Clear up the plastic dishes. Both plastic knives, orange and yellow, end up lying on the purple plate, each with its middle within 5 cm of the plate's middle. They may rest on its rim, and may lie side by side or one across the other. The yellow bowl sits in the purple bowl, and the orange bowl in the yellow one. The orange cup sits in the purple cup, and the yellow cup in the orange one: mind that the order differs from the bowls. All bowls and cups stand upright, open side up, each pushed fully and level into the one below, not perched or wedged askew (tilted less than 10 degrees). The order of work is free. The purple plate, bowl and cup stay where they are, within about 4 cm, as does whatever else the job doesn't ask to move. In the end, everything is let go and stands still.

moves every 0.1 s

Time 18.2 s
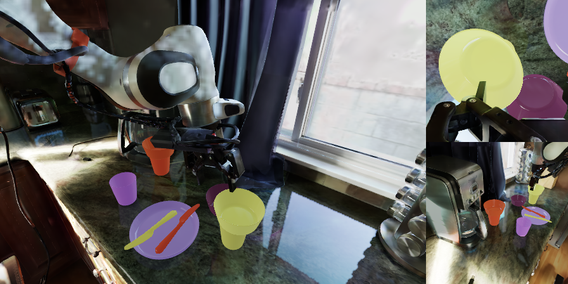C528 R505585348520597488419523554088e405476286

R502499494
R500500497
hold
hold
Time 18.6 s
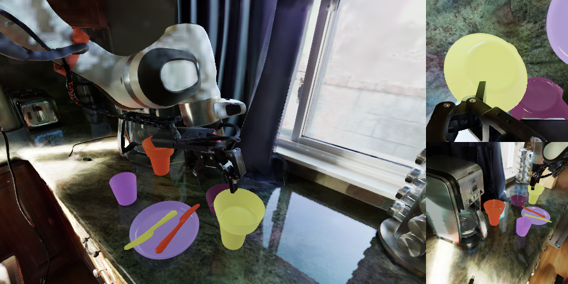C528 R505585347520597487419524554088e405476286

hold
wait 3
R500512501500500500460
R500523502500500500460
R500524503500500500460
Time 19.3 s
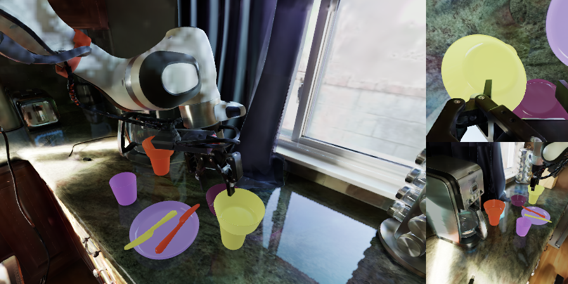C528 R505587347519597486419524554071e406477287

R501521503501500499460
R501514503502500499460
R501507503502499499460
R501503502502499498460
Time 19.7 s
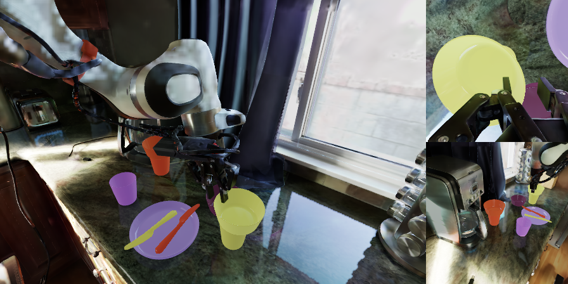C528 R505591347518597485419524554033e408477289

R501502502502499498462
R501502502502499498471
R499502501502500499480
R499494500501500500490
